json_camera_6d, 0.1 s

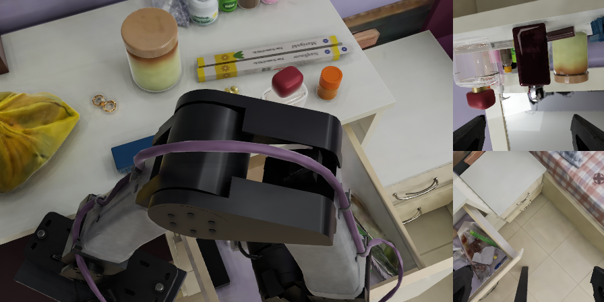R 412 -34 477, 18 3 98, 91 37 -18, 90. L 29 21 705, -20 -72 67, -98 9 -19, 66. Camera 716, 1 -47 -88
{"right": {"position": [0.412, -0.034, 0.477], "rotation": [0.369, -0.928, -0.043, 0.912, 0.370, -0.178], "gripper": 0.090}, "left": {"position": [0.029, 0.021, 0.705], "rotation": [-0.072, 0.688, 0.723, -0.978, 0.095, -0.188], "gripper": 0.066}}

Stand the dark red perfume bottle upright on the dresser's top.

{"done": true}
